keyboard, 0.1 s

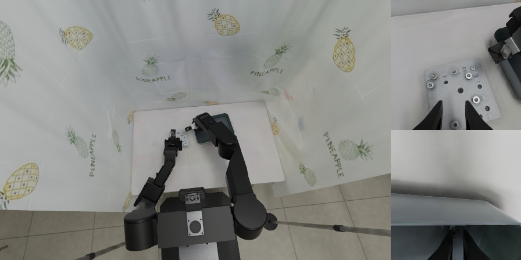R 5 1272 578, -8 97 23, -42 -24 87, 10. L -142 1150 439, 4 67 74, 100 1 -7, 22. Camera 1292, -1 92 40, 100 2 0

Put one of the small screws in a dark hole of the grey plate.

R> d5 s1 z7
